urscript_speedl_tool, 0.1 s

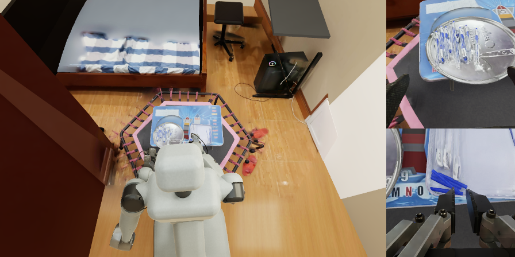R 10 1464 670, 2 84 54, 100 2 -6, 17. L -280 1392 584, 5 57 82, 100 1 -7, 100. Camera 1535, 0 88 47, 100 0 0

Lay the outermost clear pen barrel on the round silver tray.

speedl(in_tool([0.004, -0.009, 0.030, -0.07, -0.04, 0.04]), a=5) # right
rq_move(213) # right
speedl(in_tool([0.000, 0.000, 0.000, 0.00, 0.00, 0.00]), a=5) # left
rq_move(0) # left
